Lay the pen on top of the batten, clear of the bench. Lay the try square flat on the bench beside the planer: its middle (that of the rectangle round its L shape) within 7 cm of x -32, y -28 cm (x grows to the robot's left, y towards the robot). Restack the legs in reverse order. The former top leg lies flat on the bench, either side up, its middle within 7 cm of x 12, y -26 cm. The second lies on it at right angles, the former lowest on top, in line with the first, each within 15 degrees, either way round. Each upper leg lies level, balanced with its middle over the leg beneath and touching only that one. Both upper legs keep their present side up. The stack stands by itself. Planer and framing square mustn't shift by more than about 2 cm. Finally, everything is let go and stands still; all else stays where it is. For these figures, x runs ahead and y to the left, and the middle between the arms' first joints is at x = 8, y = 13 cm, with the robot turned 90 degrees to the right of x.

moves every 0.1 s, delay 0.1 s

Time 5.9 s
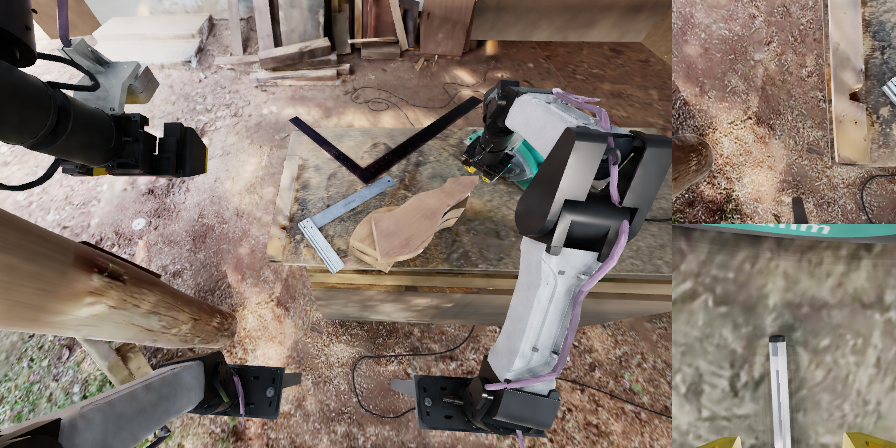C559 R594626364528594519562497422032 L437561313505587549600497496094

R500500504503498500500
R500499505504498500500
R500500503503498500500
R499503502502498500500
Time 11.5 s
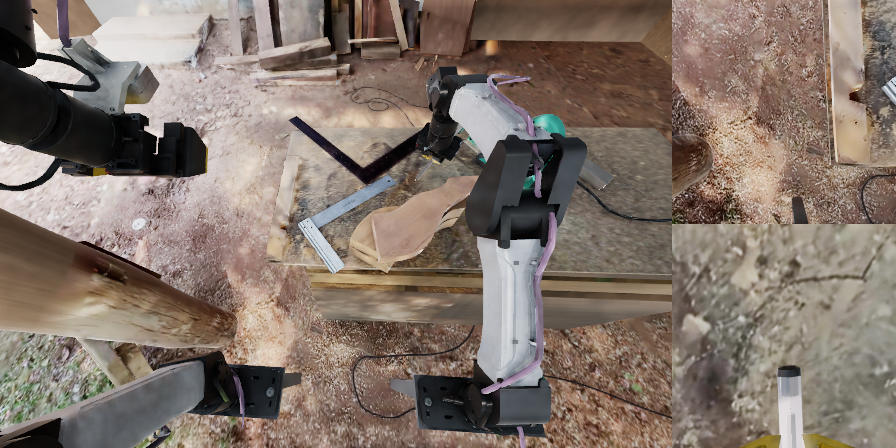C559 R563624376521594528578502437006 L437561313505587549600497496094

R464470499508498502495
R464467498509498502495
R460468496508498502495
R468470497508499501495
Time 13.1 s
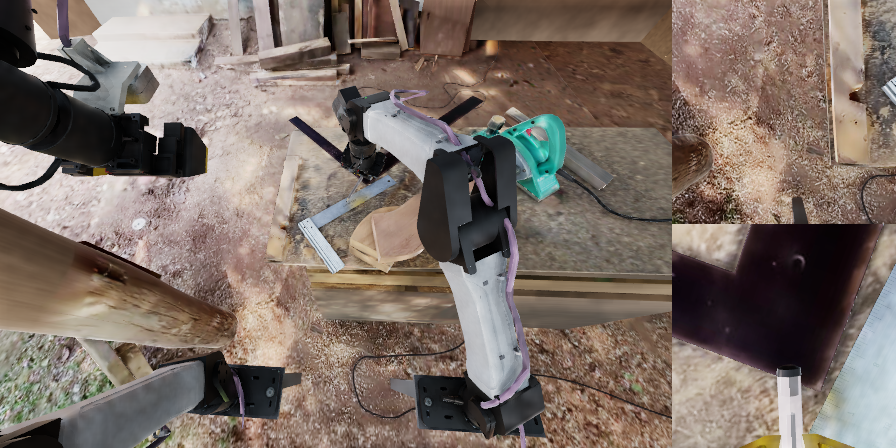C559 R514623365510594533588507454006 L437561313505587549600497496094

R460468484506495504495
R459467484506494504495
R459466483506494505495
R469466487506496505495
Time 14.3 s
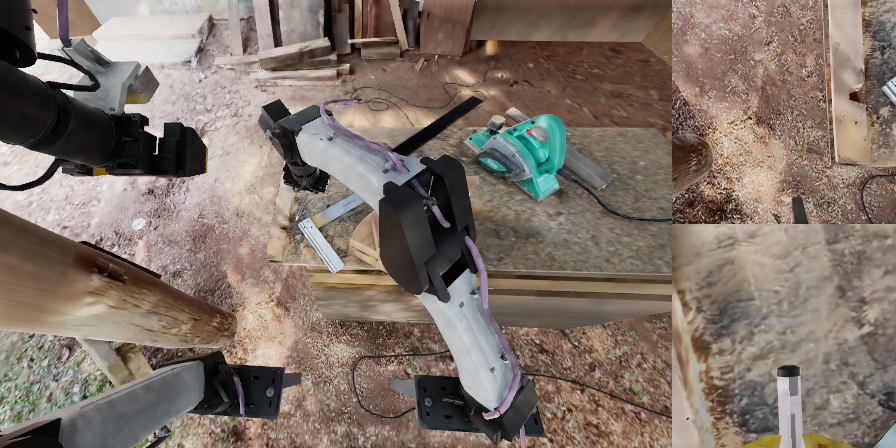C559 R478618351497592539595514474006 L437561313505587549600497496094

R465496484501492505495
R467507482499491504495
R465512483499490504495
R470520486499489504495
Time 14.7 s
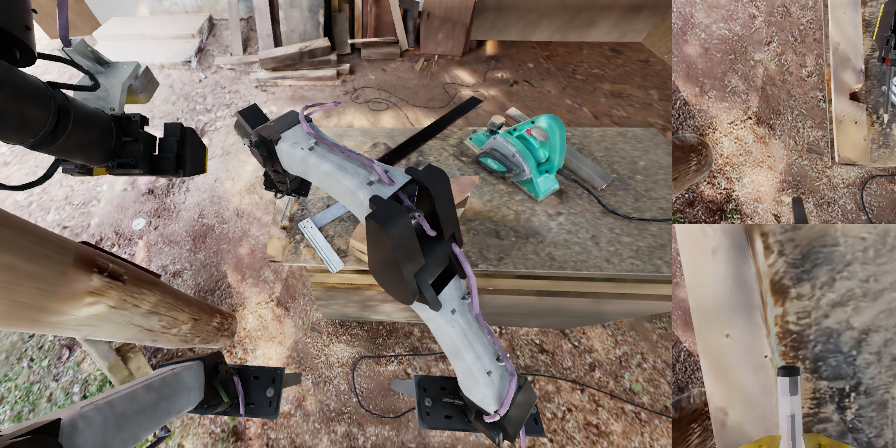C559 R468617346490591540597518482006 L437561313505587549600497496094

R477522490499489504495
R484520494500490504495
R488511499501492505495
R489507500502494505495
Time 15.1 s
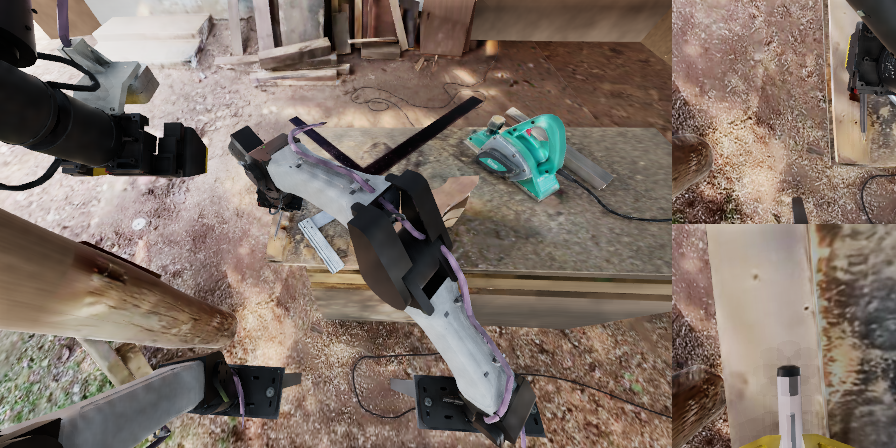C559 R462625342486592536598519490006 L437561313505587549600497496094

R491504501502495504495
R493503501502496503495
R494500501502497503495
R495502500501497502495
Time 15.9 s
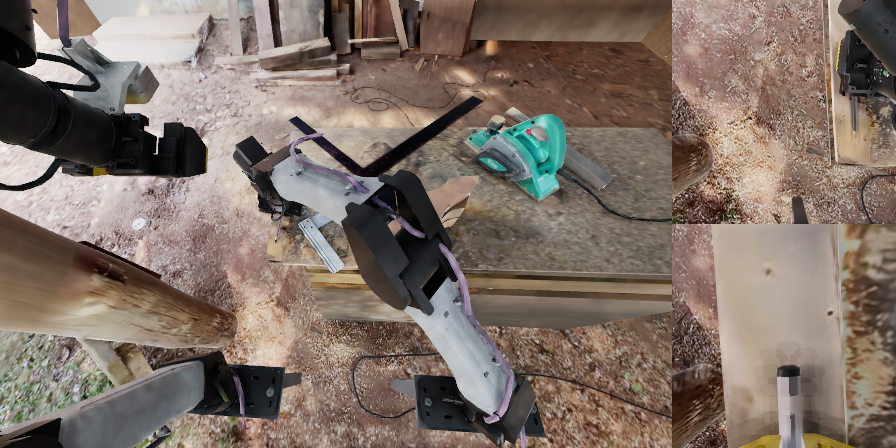C559 R460630343482591538597522493006 L437561313505587549600497496094

R498503497
R499503496
R500503496
R500503496
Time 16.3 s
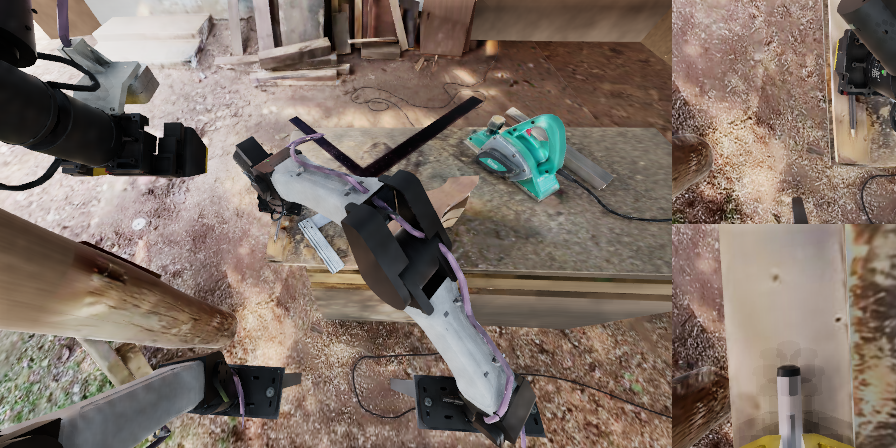C559 R460630343481590539597523493006 L437561313505587549600497496094

R501503495
R501503495
R502503495
R501501497
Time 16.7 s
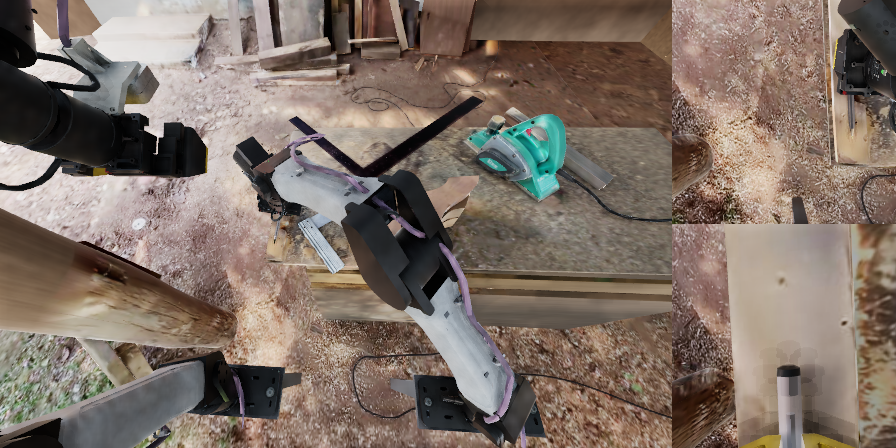C559 R459630344480590539597524494006 L437561313505587549600497496094

R500499500
R500498499498498499514
R500498500498499499509
R501498500499499499528
R502498500499500499520
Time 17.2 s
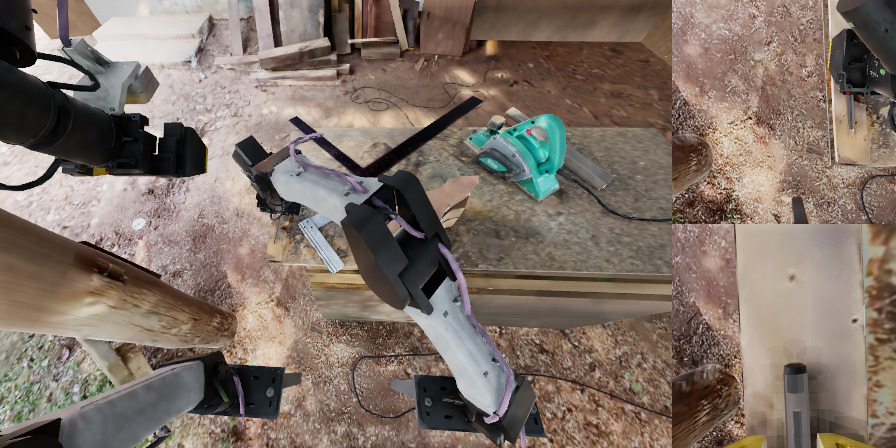C559 R459630344479590538597525495019 L437561313505587549600497496094

R503487500499500498512
R505477499498500497500
R505460498498497497500
R505445499499494498500
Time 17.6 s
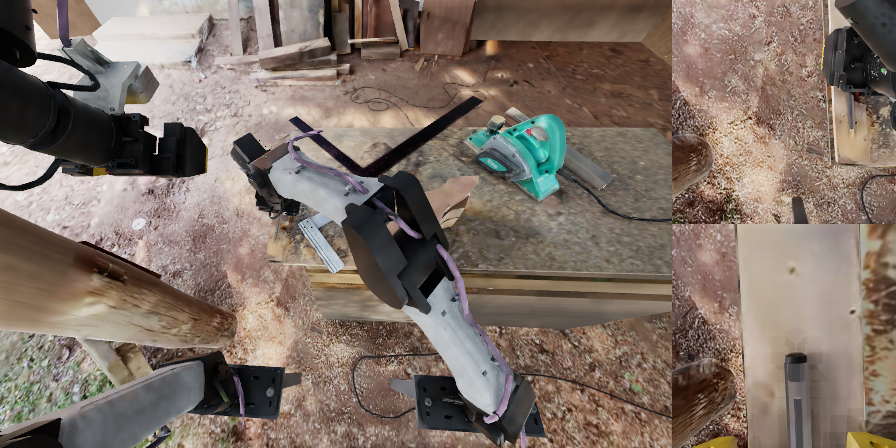C559 R459628343481591536597523495035 L437561313505587549600497496094

R514451490497487496522
R524466481494481493522
R532483472491476489520
R535478472492475490509
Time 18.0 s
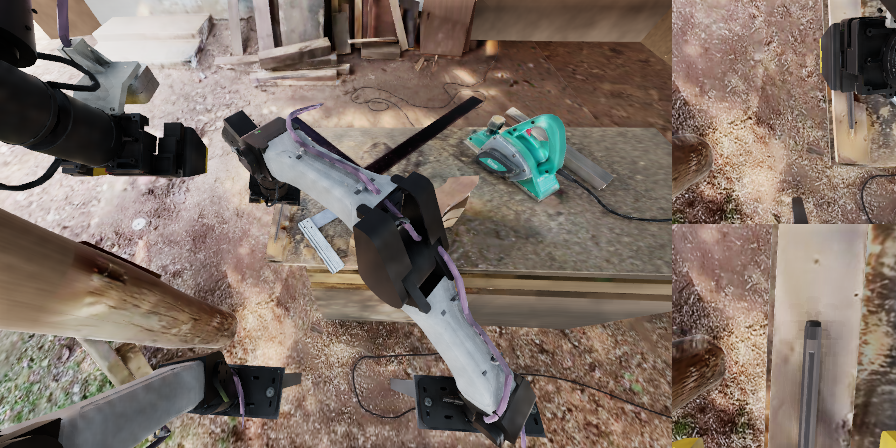C559 R461619339481594529598518506058 L437561313505587549600497496094

R531470475495474492506
R528467476496473493500
R526470476497474494500
R526476477498476494500
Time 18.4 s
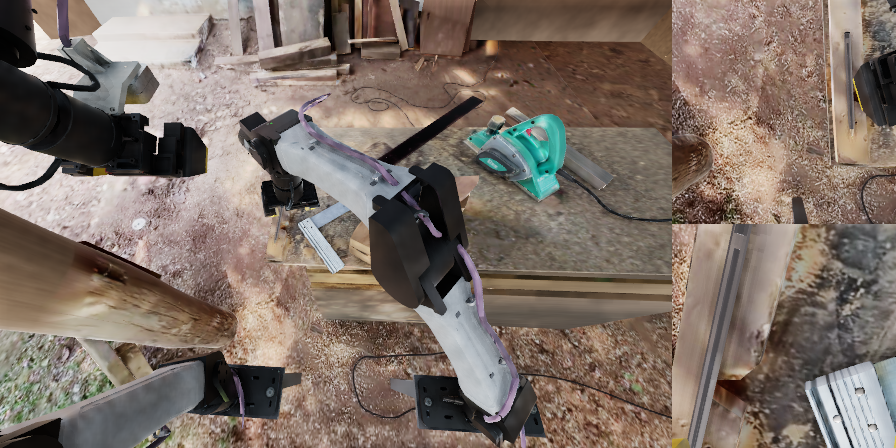C559 R470618332487598515595508529065 L437561313505587549600497496094

R524479480499481495500
R520479485500485497500
R515478490502488499500
R513479493503491500500
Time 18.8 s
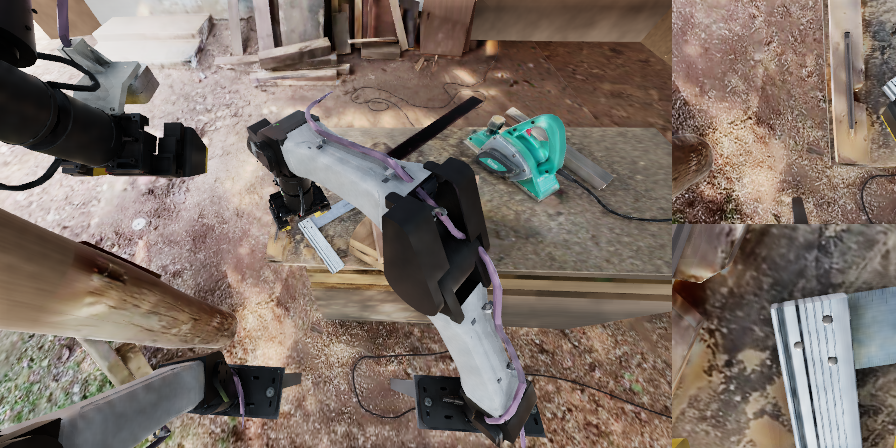C559 R476619325493599508589503546065 L437561313505587549600497496094

R511479495503493501500
R509478498504494502500
R508478499504495502500
R508479499504496502500
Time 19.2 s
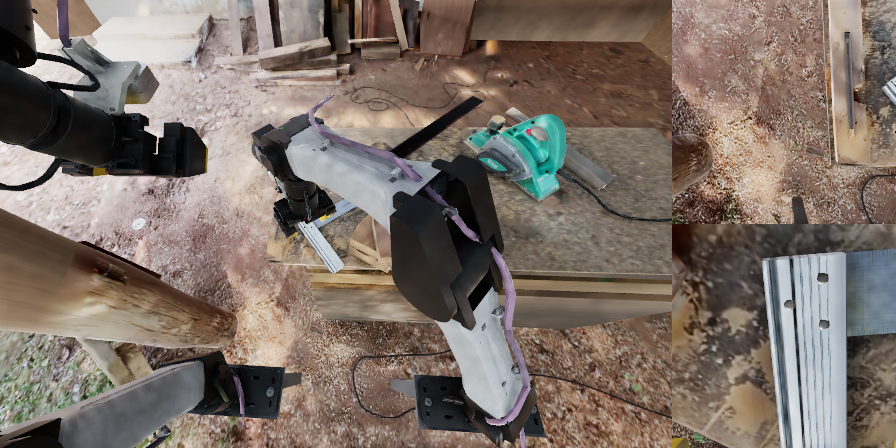C559 R480619322496600505585501553065 L437561313505587549600497496094

R508479499504496502500
R506478501505497502500
R504477504505498503500
R502477506506500504500
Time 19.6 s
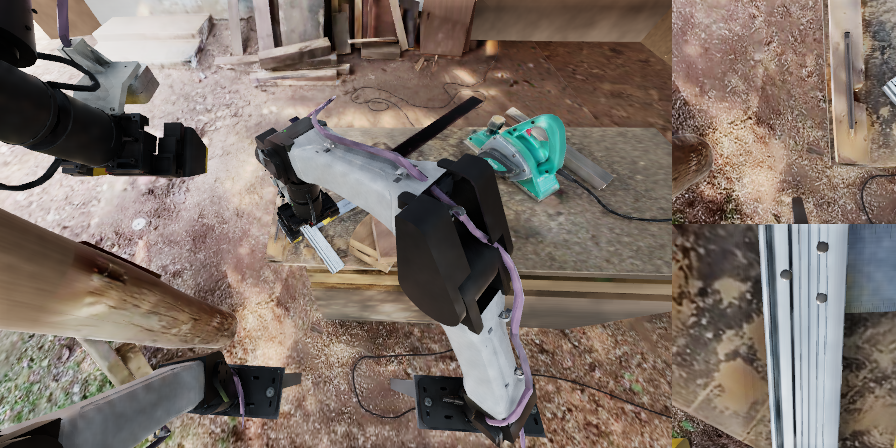C559 R482620320497600503582500557065 L437561313505587549600497496094

R502478506506500504500
R502478506506501504500
R502477506505501504500
R501479506505501503500
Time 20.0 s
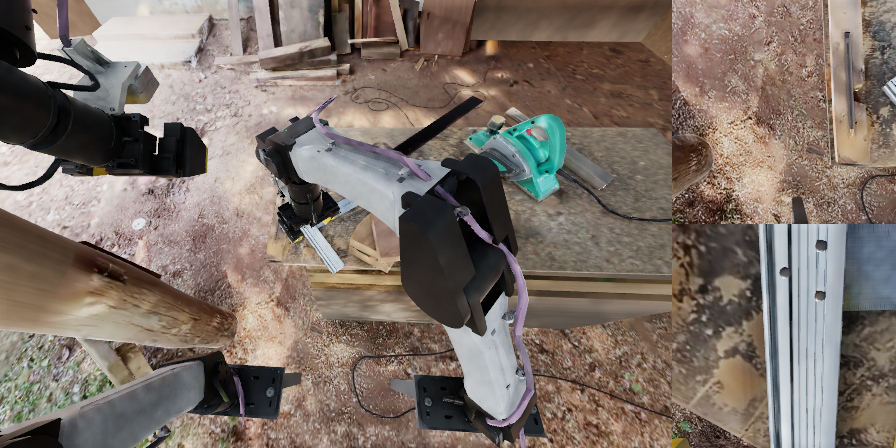C559 R482618320496600505582501557065 L437561313505587549600497496094

R500487504503500502500
R499495502
hold
hold
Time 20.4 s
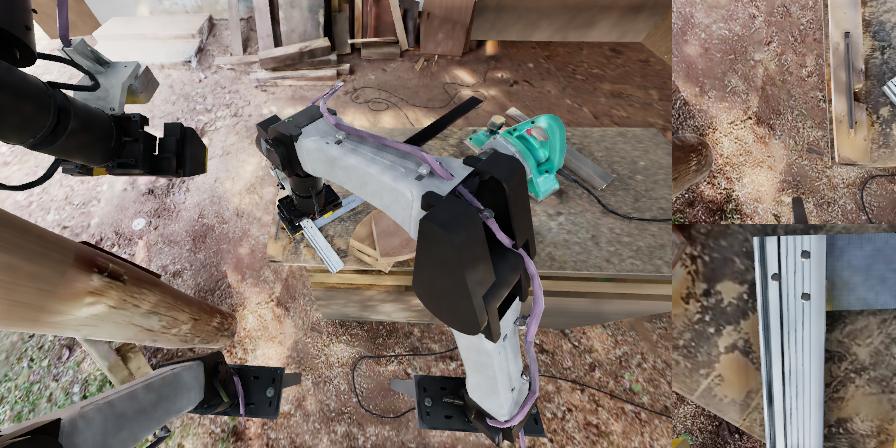C559 R482614321494599508582501557065 L437561313505587549600497496094

hold
hold
hold
R500503499
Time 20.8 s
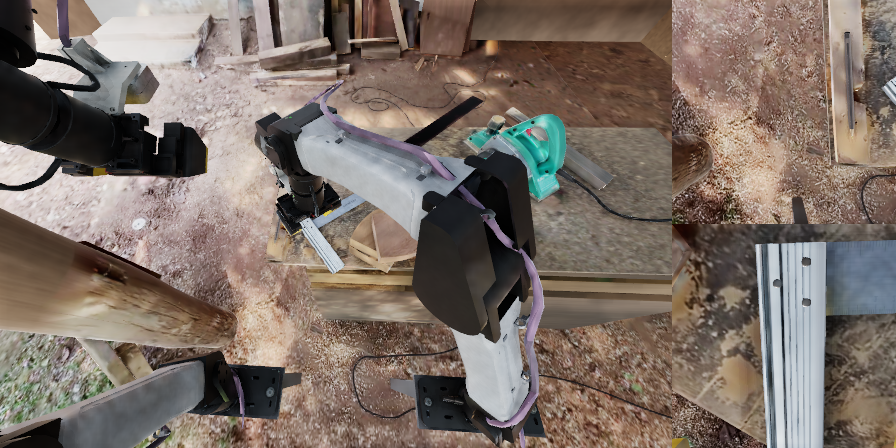C559 R482613321493599509582501557065 L437561313505587549600497496094

R500503500
R500503500
R500503500
R500503499
R500503499
R500503500
R501503500
R500503500
R500503500
R500503500
R500502500
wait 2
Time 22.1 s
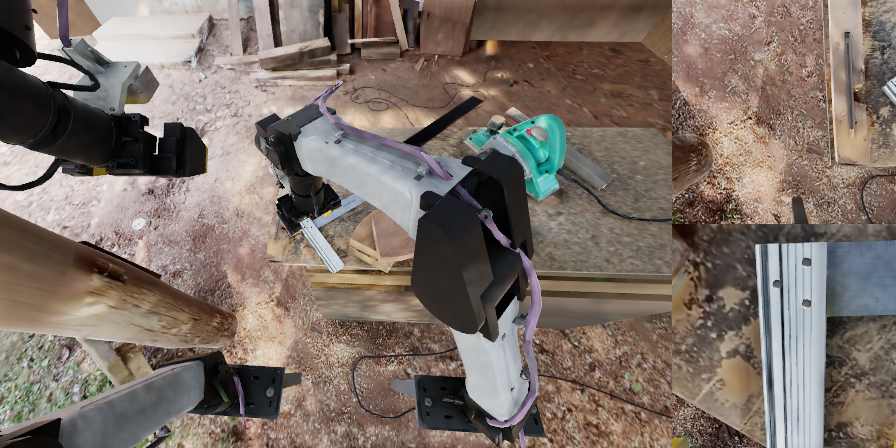C559 R482614321493599508582501557065 L437561313505587549600497496094

hold
R501515499497500498500
R502529497494500496500
R503529497494500496500
R503531496494500496500
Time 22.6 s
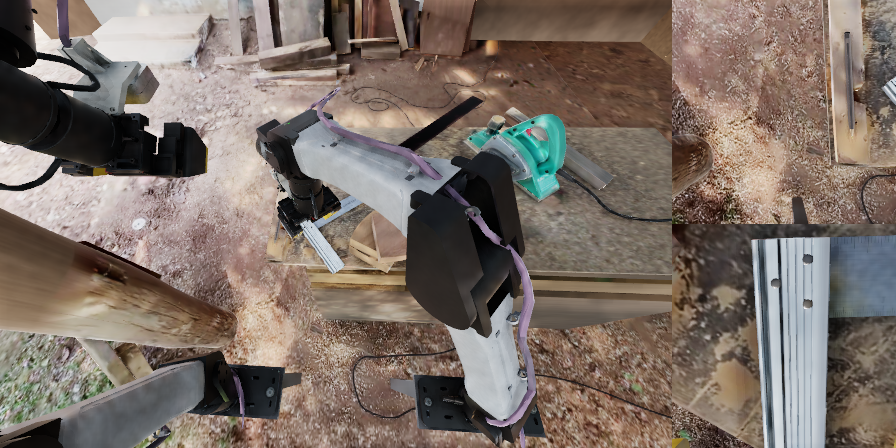C559 R482618321496600506582500557065 L437561313505587549600497496094

R503526496496500497500
R503526496496500498500
R504527495495500498500
R503523496496500498500
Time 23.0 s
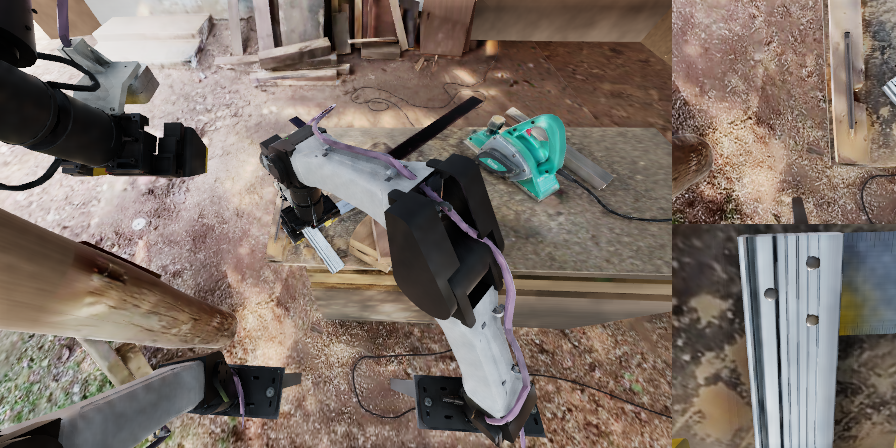C559 R482625321499600502582500557065 L437561313505587549600497496094

R503519496497500499500
R502516496
R503515496
R502515496
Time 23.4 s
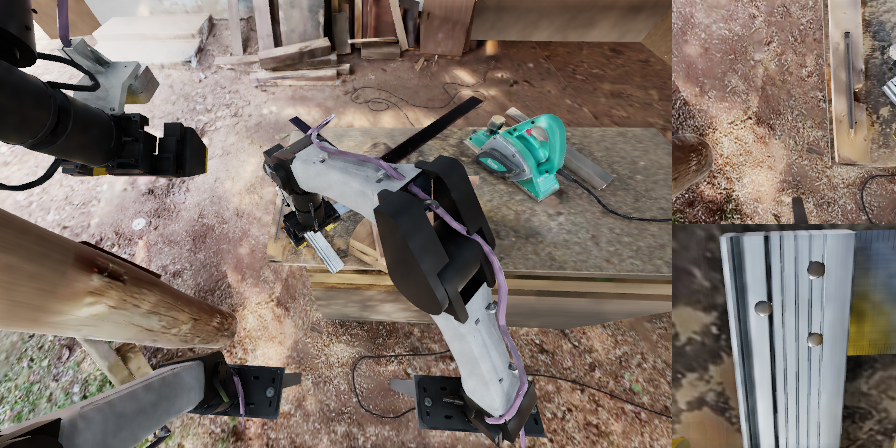C559 R483630321500600501582499557065 L437561313505587549600497496094

R502516496
R503517496
R503514496
R503511496
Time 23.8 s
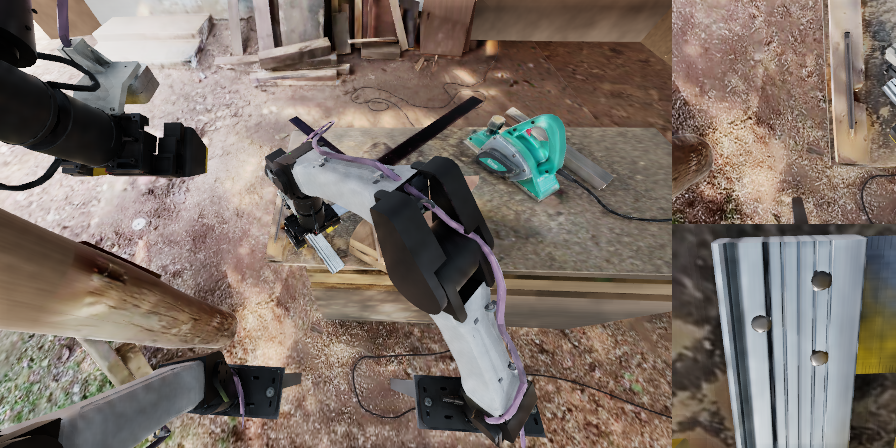C559 R483633321500600501582499557065 L437561313505587549600497496094

R502508496
R503507496
R503507495
R503507495497500499500
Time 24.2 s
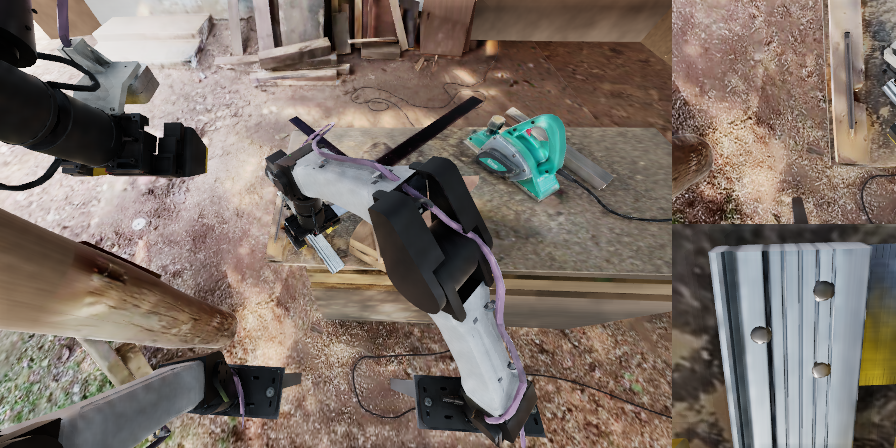C559 R483633321500600502582499557065 L437561313505587549600497496094

R503506495
R502504497
R501501497
hold
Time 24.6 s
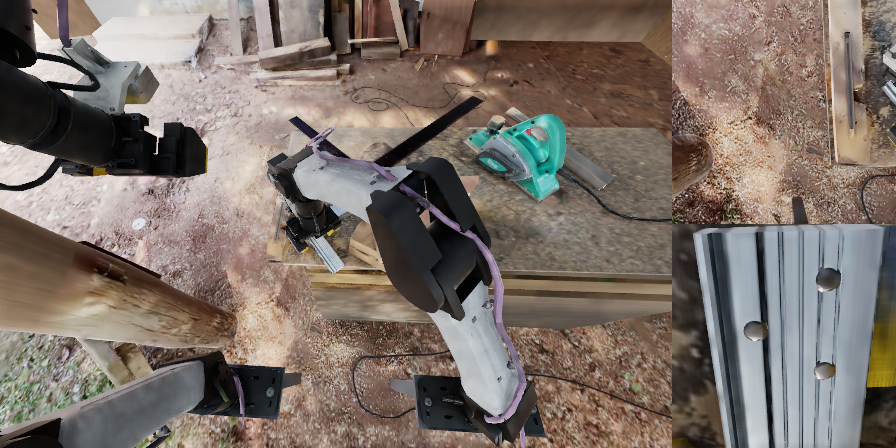C559 R483635320500600500582500557065 L437561313505587549600497496094

hold
hold
R501500499500500499460
R501500499500500499460
R501500499500500499460
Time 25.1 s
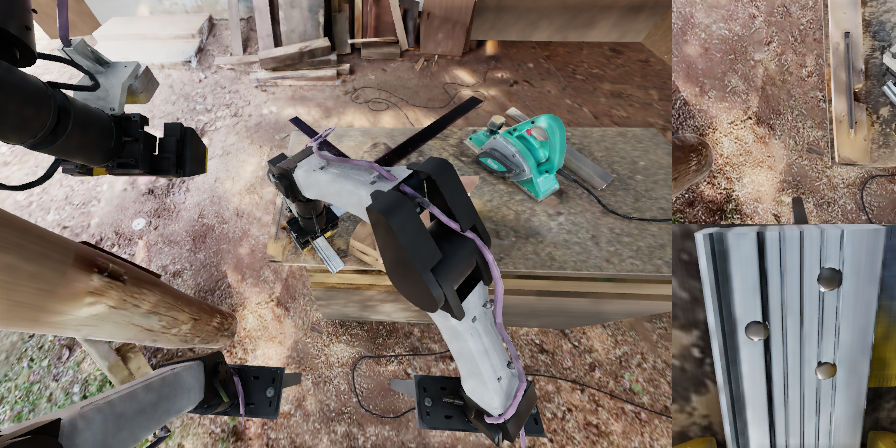C559 R483635320500600499582500557042 L437561313505587549600497496094

R501500499500500499464
R501500499500500499464
R501499500500500499464
R501486499
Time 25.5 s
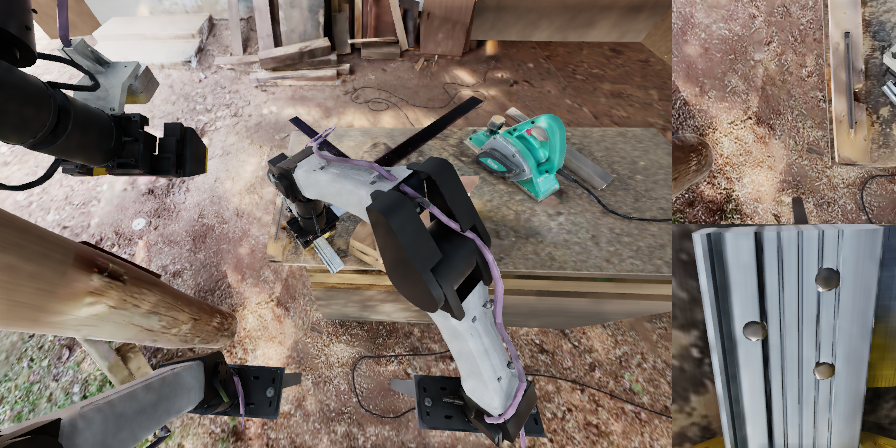C559 R483635320500600499582500557036 L437561313505587549600497496094

R501473499
R501450499501500501490
R499429503504500503490
R501414502507500505490
R502428501507500505490
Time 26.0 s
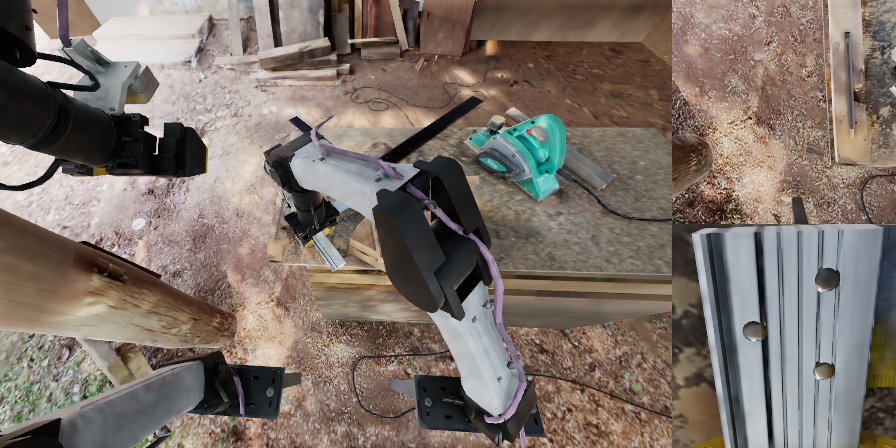C559 R484627319502600497582500557036 L437561313505587549600497496094

R507422496509499506490
R515420489510498507490
R522414484512498508490
R518428488511498508490
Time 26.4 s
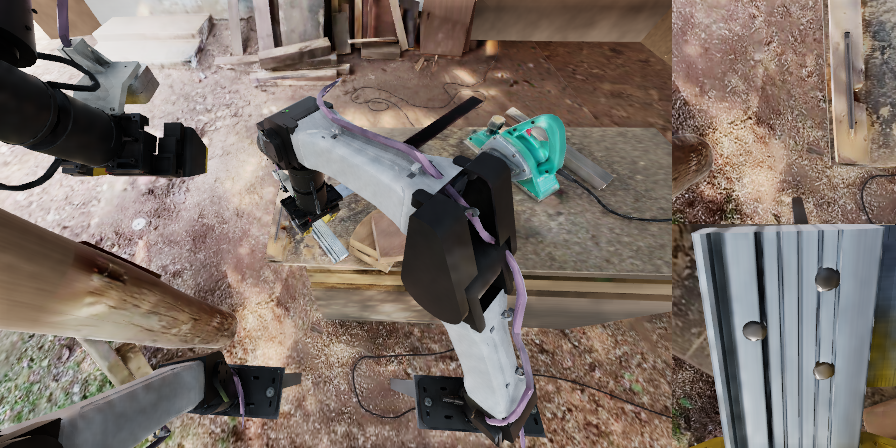C559 R486610317499600500582501558036 L437561313505587549600497496094

R523443485510498506490
R526461483508498505490
R530469479507497504490
R521469487509498505490
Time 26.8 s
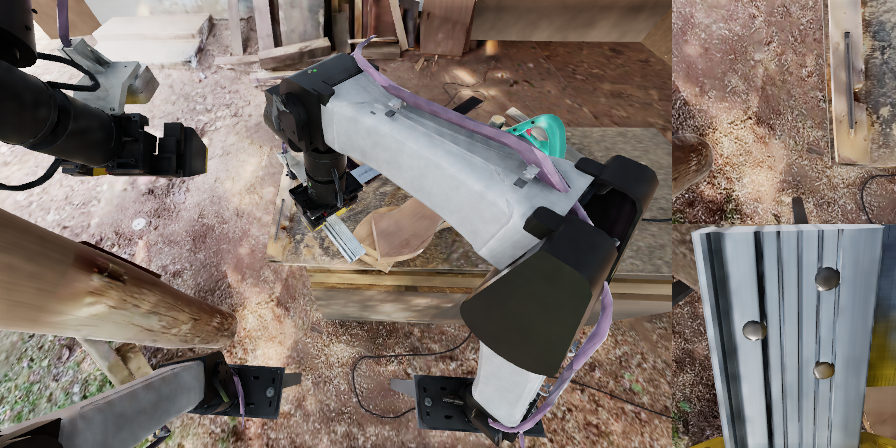C559 R494597310496600504581501559036 L437561313505587549600497496094

R521468489511497507490
R524473487511497507490
R531479482510496507490
R523478489510497507490
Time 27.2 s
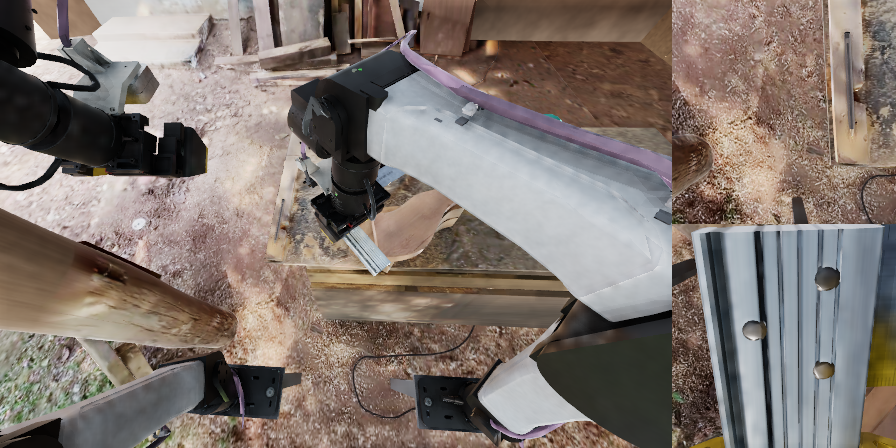C559 R503593303495600505580501561036 L437561313505587549600497496094

R522478493511495508490
R524481495511494507490
R532485491509493507490
R525483495509494506490
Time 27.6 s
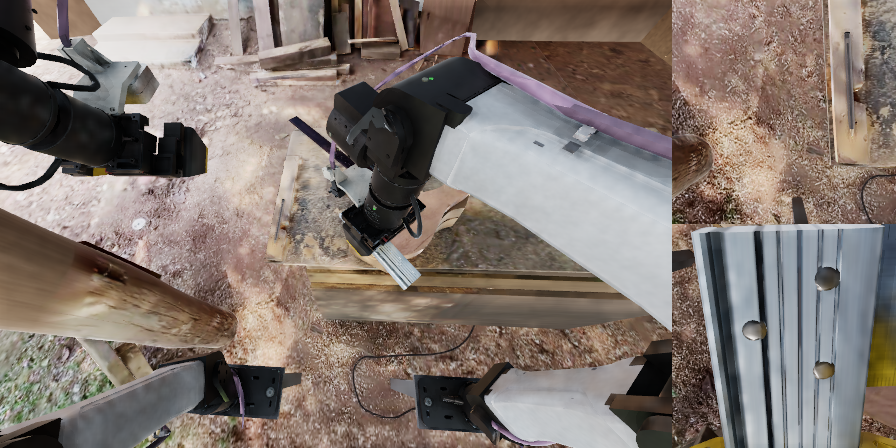C559 R513591297492599507578502563036 L437561313505587549600497496094

R525482499509492506490
R528484500508490505490
R536488497507488504490
R529487498507490504490
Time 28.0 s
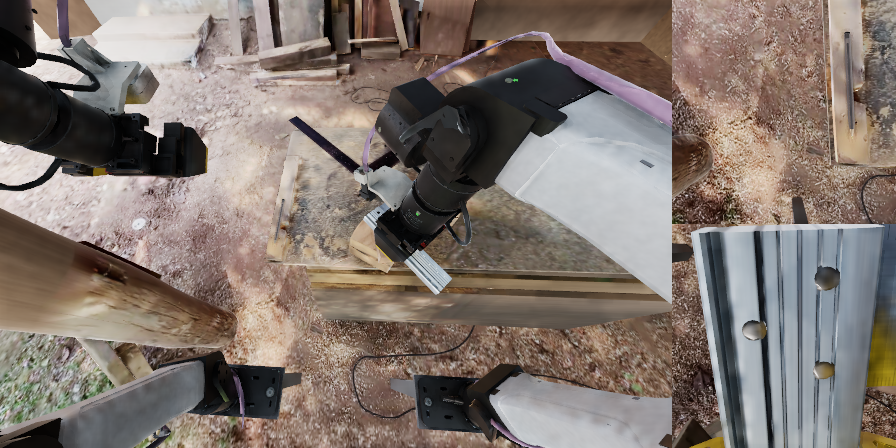C559 R524590295489599508575503566036 L437561313505587549600497496094

R529487499507488503490
R530488501507486503490
R536490502506485503490
R529489502507488502490
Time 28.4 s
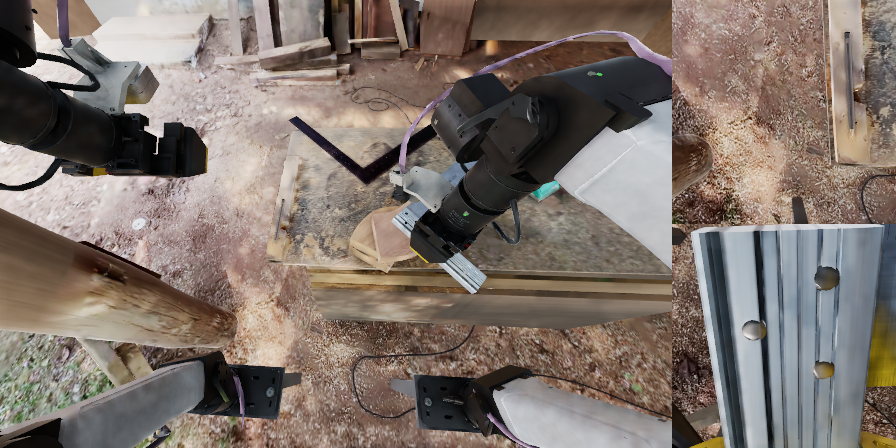C559 R537589295488599508571503570036 L437561313505587549600497496094

R527489503506485502490
R529490505506483502490
R536490507506483502490
R529490508506486501490
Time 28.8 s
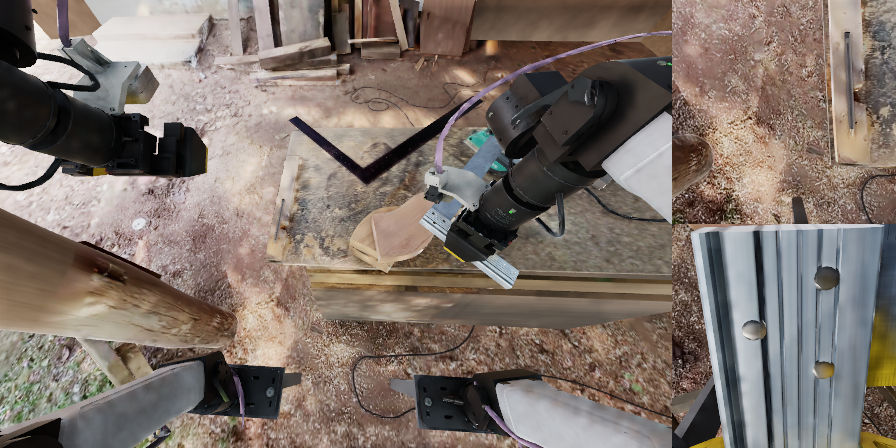C559 R549589295486599506565505576036 L437561313505587549600497496094

R526489511507484501490
R528488514507483501490
R535488517507482500490
R529489515507486500490
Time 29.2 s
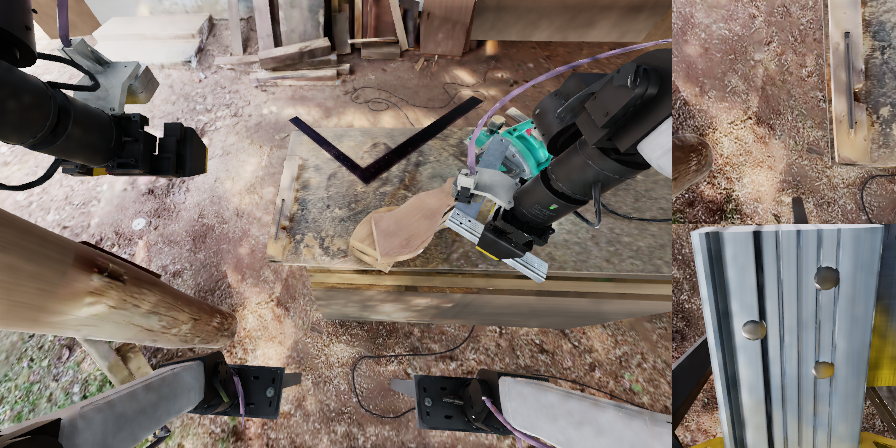C559 R560590296485599503557506582036 L437561313505587549600497496094

R528492513507484499490
R530494512506483498490
R537496514506483497490
R531496513506486497490
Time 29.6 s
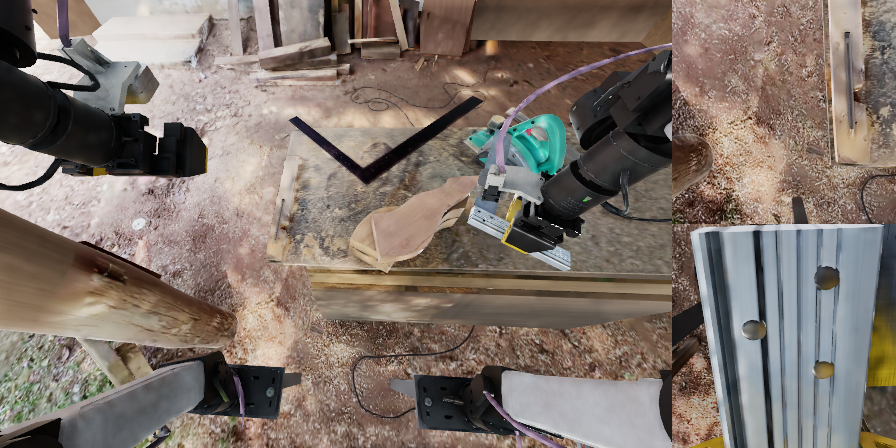C559 R571591299485599501547507588036 L437561313505587549600497496094

R530501513506486496490
R531504514506485495490
R537509518506484494490
R532506517507487494490
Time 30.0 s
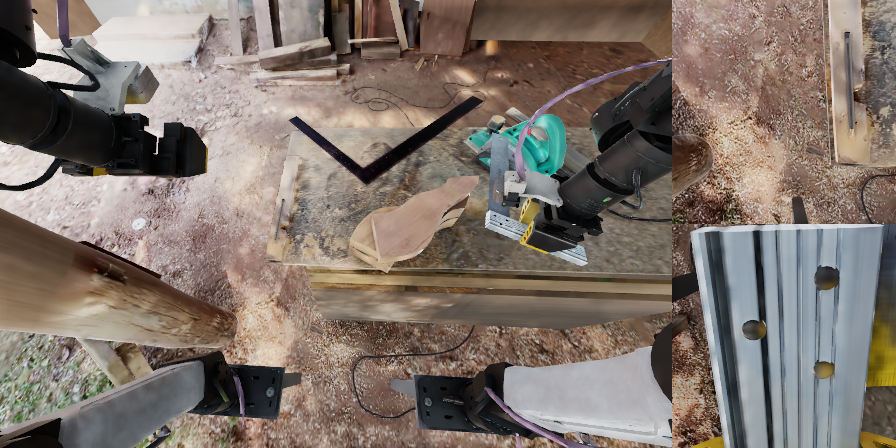C559 R580595300485599497537509592036 L437561313505587549600497496094

R528511516507488493490
R525517515508489493490
R525526514506489493490
R520523512504491494490
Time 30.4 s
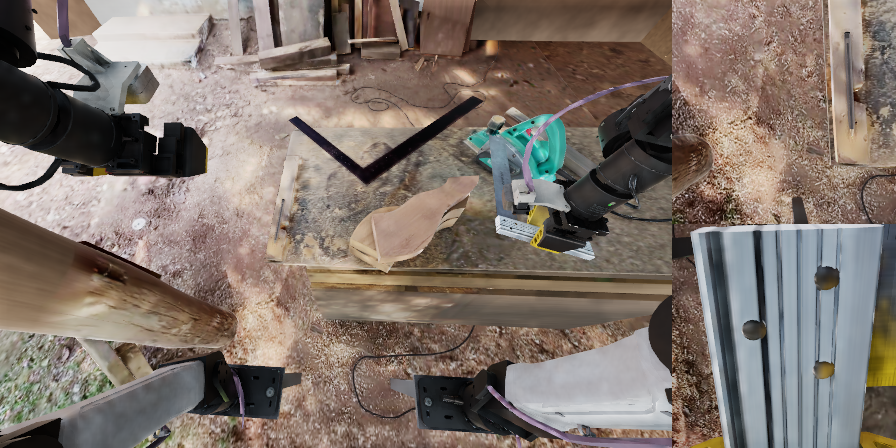C559 R588602303489599497528506596036 L437561313505587549600497496094

R518526512505492493490
R515528513506493493490
R513532511506494493490
R513526512506495494490
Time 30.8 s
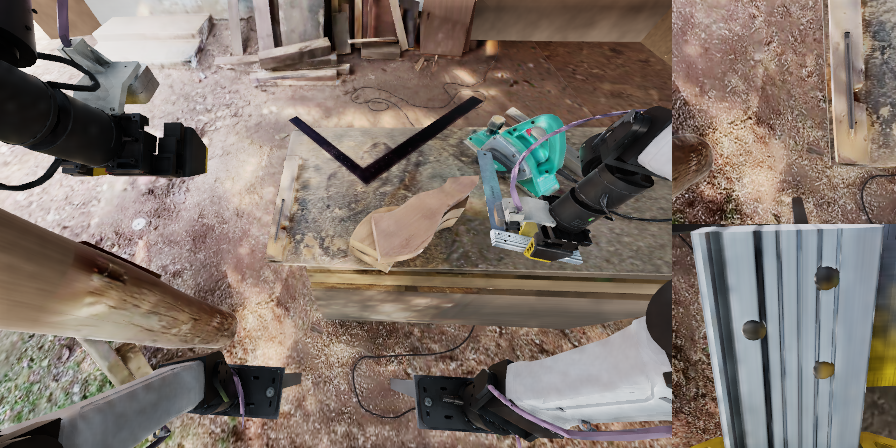C559 R592613303492600494521508597036 L437561313505587549600497496094

R512521513507496494490
R511516514507497494490
R509513512506497495490
R508511511505498495490
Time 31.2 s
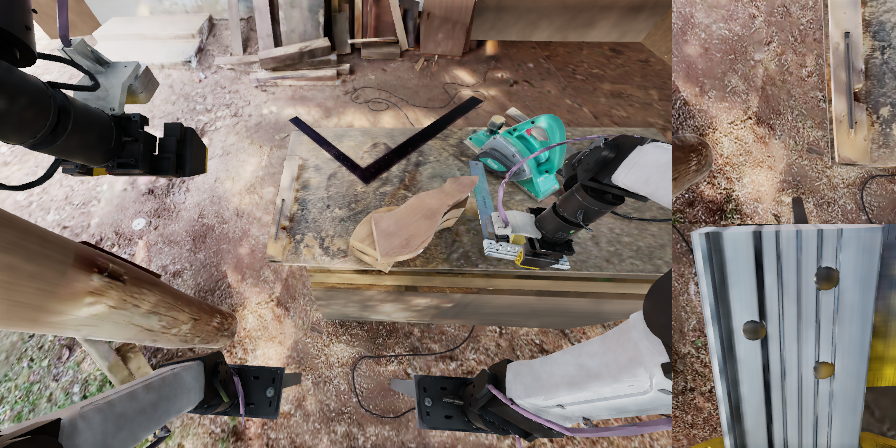C559 R593622303495600494518506598036 L437561313505587549600497496094

R507508510505498496490
R506506509505499496490
R506505509505499496490
R505505509504499497490
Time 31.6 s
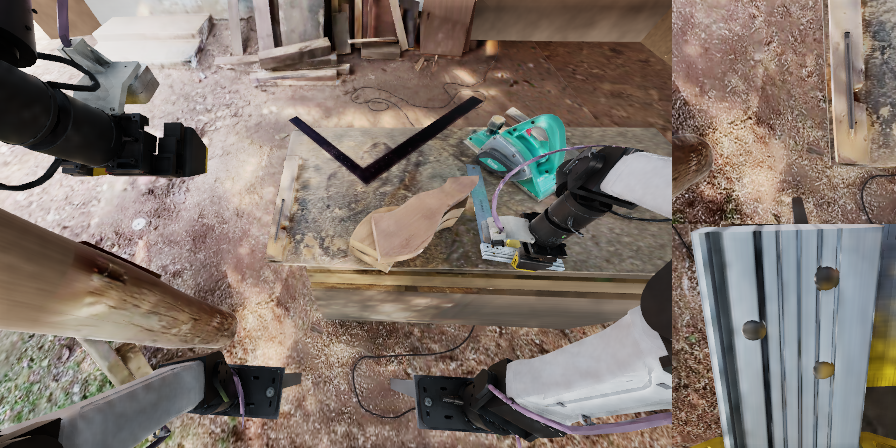C559 R594626303497600495517505598036 L437561313505587549600497496094

R505505509504499497490
R505504508504499497490
R504500507504499497490
R504497508504499498490
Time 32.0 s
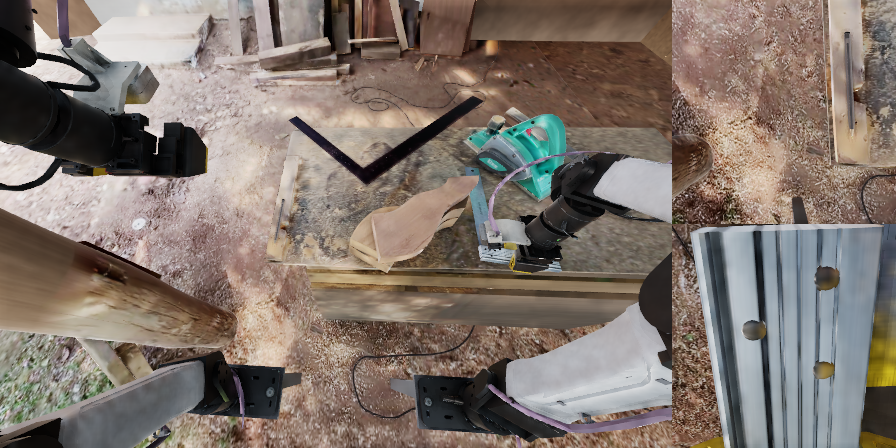C559 R594629303498600495517505598036 L437561313505587549600497496094

R504496508504499498490
R504496508504499498490
R504495508504499498490
R503495507504499498490
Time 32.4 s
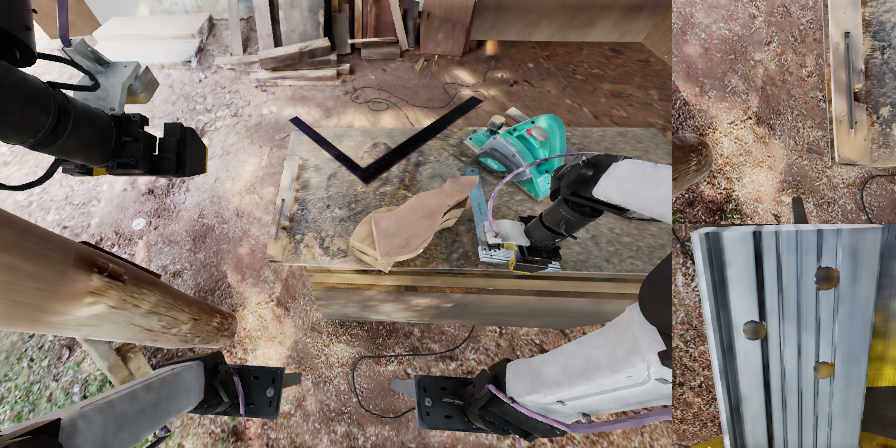C559 R595630304499600496517504598036 L437561313505587549600497496094

R502495505503499499490
R502495504
R501495503
R501495503
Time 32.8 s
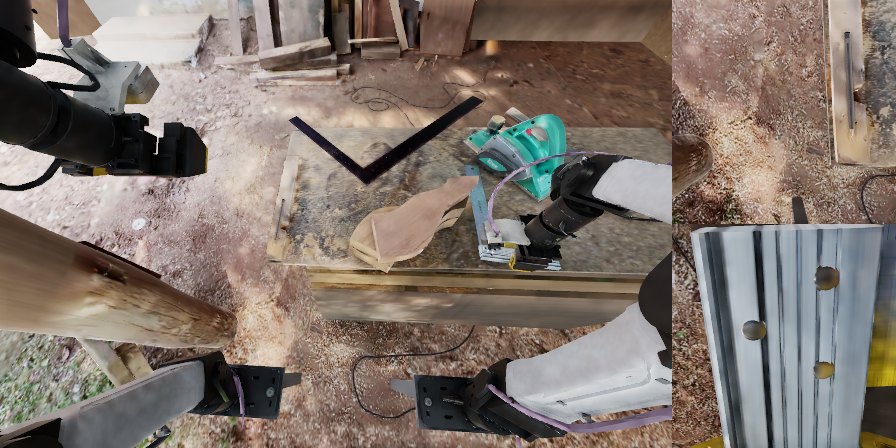C559 R595630305499600497516503599036 L437561313505587549600497496094

R501495503
R501496503
R501496503
R501496503
R500497502
hold
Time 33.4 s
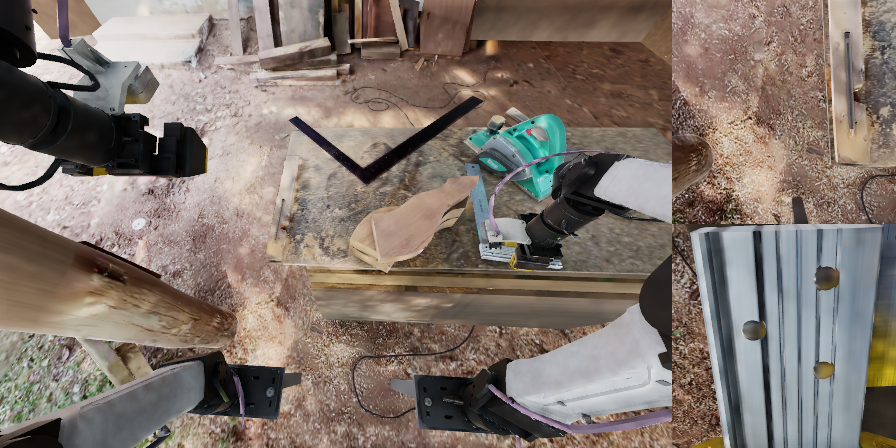C559 R595629305500600498516502599036 L437561313505587549600497496094

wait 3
R499507500
R499512500
R499515499
R499516497
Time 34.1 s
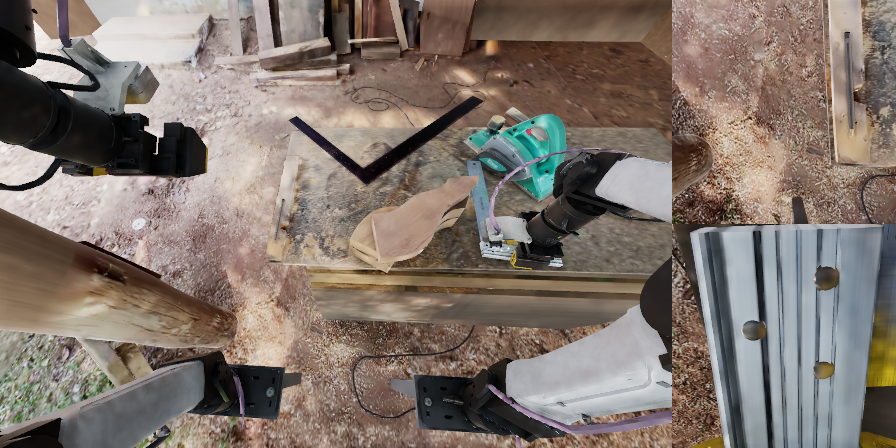C559 R596628306501600500516500599036 L437561313505587549600497496094

R497518495
R497519494497501501490
R496521494497500501490
R496523493496501502490
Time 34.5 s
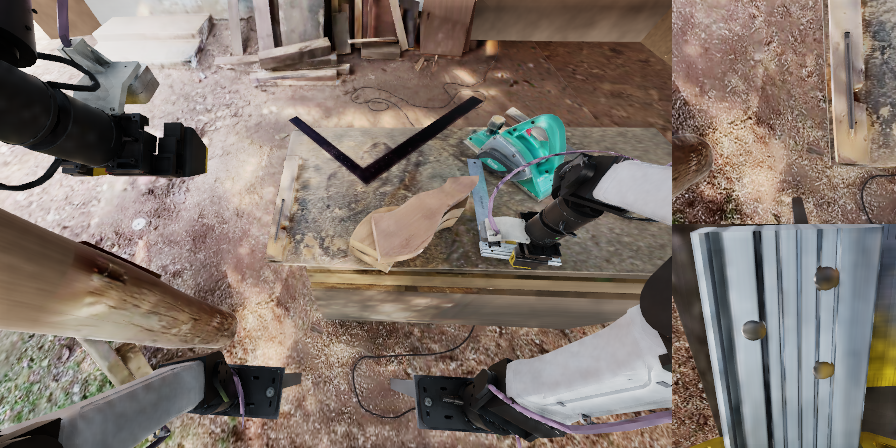C559 R596630307502600502516498599036 L437561313505587549600497496094

R497523493496501502490
R497521494496501502490
R496518493496501502490
R496515493496500502490
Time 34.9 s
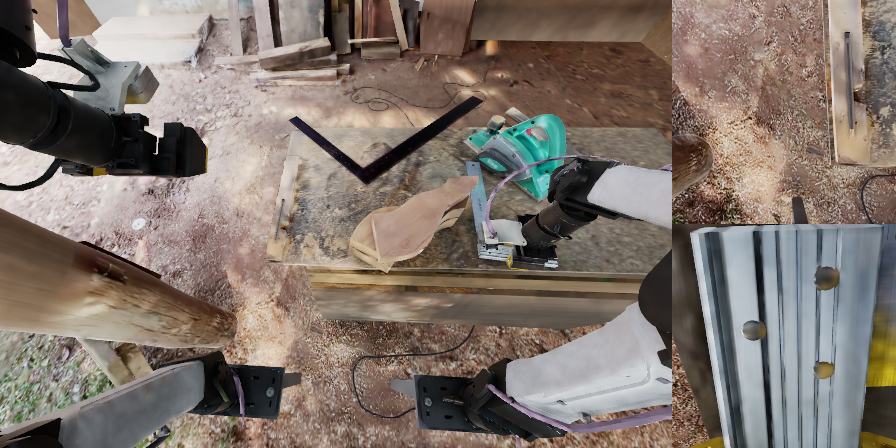C559 R596632307502600502516498599036 L437561313505587549600497496094

R496515493496501502490
R496515492496501502490
R496515492495501502490
R496513492496500502490
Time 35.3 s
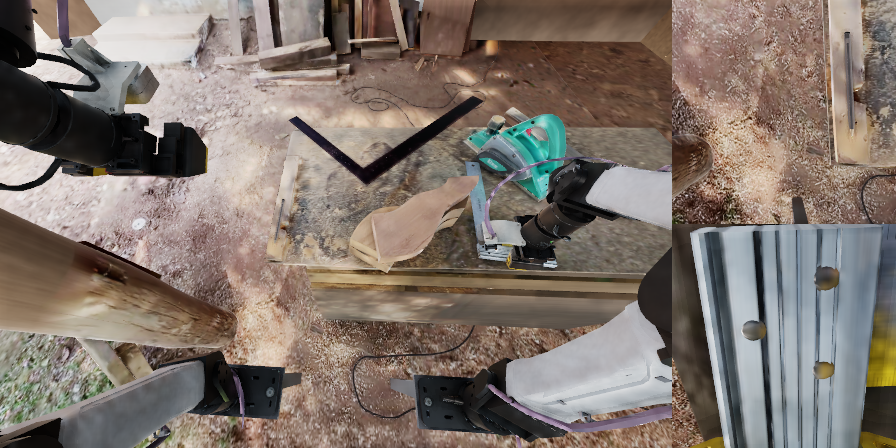C559 R596633307501600502516498599036 L437561313505587549600497496094

R498507495
R499502498
R499502498
R499502498499500500527
R499502498499500500527
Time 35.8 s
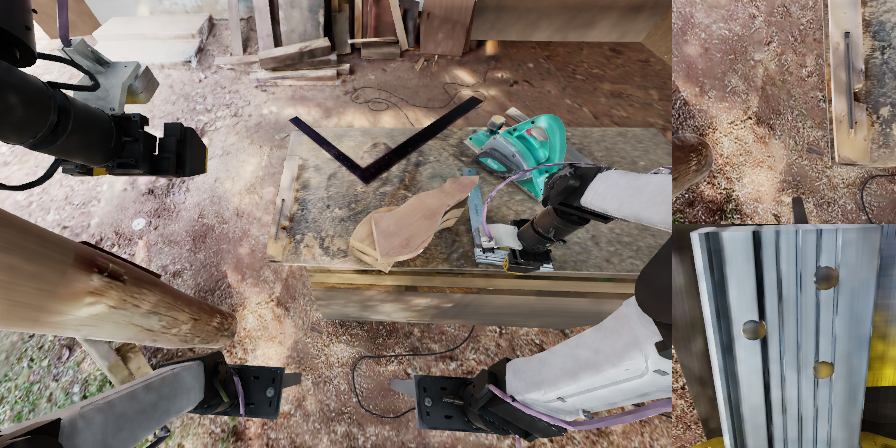C559 R596635306500600500516500599037 L437561313505587549600497496094

R499502498499500500524
R498502496
R498502496
R498502496
R499489497
R499477498
R499461498498503501500
